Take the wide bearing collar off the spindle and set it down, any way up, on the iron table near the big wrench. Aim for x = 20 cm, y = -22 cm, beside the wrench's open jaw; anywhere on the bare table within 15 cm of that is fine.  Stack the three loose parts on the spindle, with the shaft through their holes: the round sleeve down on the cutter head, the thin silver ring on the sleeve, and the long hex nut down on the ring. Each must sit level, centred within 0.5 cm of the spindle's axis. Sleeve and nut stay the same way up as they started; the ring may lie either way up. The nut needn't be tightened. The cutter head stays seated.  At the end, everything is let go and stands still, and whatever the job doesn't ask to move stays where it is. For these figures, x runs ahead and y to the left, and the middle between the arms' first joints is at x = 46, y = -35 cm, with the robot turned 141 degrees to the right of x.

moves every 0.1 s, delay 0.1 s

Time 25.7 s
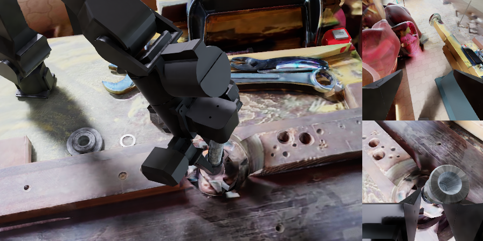C558 R520634315550581470449499414033 L528584474577564492490500400086

R500500500499500500513
hold
hold
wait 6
R488492506
R478481513
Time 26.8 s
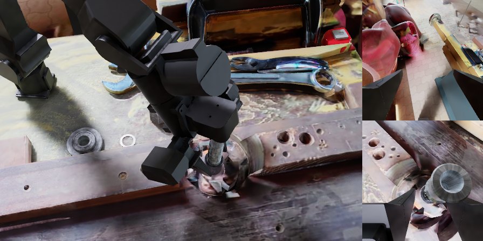C558 R519633315550581469449499414045 L528584474577564492490500400086

R471477517503502504500
R470478517506505507500
R470477516509507510500
R470478516510508512500
R470478516510509512500
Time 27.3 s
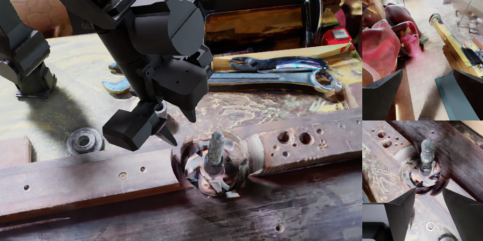C558 R504621324537590475443501418045 L528584474577564492490500400086

R469479515510509512500
R470478516510509512500
R469477516510508512500
R469478516510508513500
R470479516510508512500
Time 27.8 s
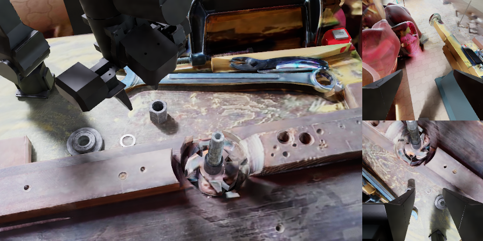C558 R488610331513598487430500428045 L528584474577564492490500400086

R482488510506506507500
R495496503502502502500
hold
hold
hold
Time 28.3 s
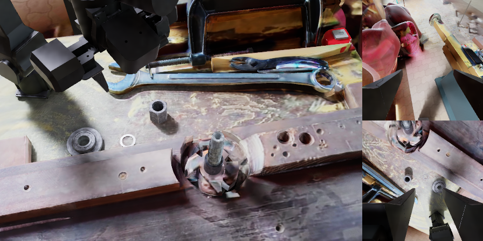C558 R484607334507599492427499432045 L528584474577564492490500400086

hold
R501503499
R503512498
R505526497
R505538497
R504547497
